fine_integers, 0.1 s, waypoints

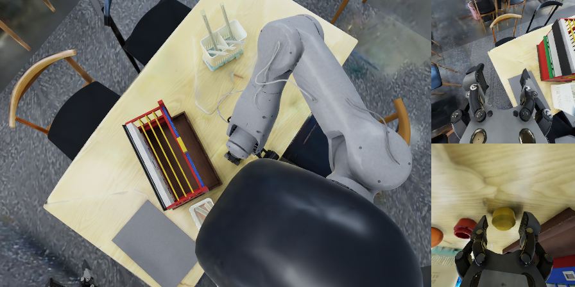R 233 -185 14, 1 0 -100, -3 100 0, 71. L 378 355 300, 80 -34 -50, -40 -92 0, 72. Camera 196 -3 1179, 10 -13 -99, -80 -60 0
23298,-18538,1437,-500,31339,75,7108,37812,35489,29990,25069,-5163,14460,7191

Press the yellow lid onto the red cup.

23319,-18536,1103,-503,31325,91,6806,37876,35419,30042,25052,-5161,14465,7216
